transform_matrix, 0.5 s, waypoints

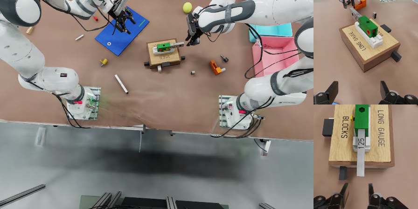R 384 -163 133, -8 34 -94, 97 24 0, 35. L 440 204 161, -21 -65 -73, -95 31 0, 73. Camera -246 9 1035, 22 1 -98, 6 -100 0
right matrix: -0.226 0.971 -0.079 0.384 0.910 0.239 0.339 -0.163 0.348 0.005 -0.938 0.133; gripper: 0.035
left matrix: -0.228 -0.950 -0.213 0.440 -0.691 0.312 -0.652 0.204 0.686 -0.002 -0.728 0.161; gripper: 0.073

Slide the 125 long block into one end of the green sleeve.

right matrix: -0.226 0.971 -0.079 0.385 0.909 0.239 0.341 -0.162 0.350 0.005 -0.937 0.134; gripper: 0.003
left matrix: -0.229 -0.950 -0.212 0.439 -0.690 0.312 -0.653 0.204 0.686 -0.003 -0.727 0.161; gripper: 0.074
